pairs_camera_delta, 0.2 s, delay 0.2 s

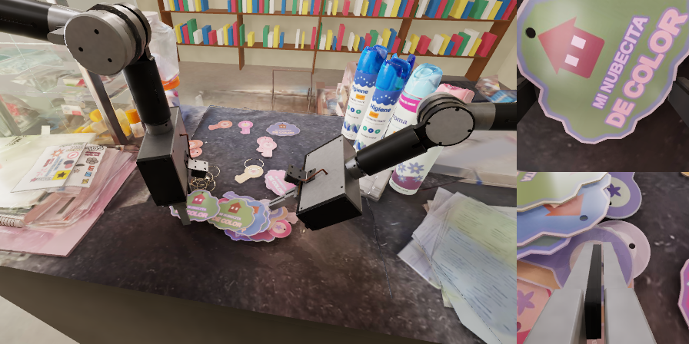R 34 63 479, -69 42 59, 23 -65 73, 0. L -137 59 470, 5 76 64, 18 63 -76, 71. Base. Head 9 41. Camera 394, 0 -75 -66

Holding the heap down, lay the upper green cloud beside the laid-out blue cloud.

R: rotation rx=+0.0 ry=+0.0 rz=-0.1 | L: position x=+2 y=-28 z=+7 rotation rx=+0.3 ry=+0.0 rz=+0.1 grip=-11 | base forward=+0 left=+0 turn_left=+0.0 | head pan=+0.0 tilt=-0.1
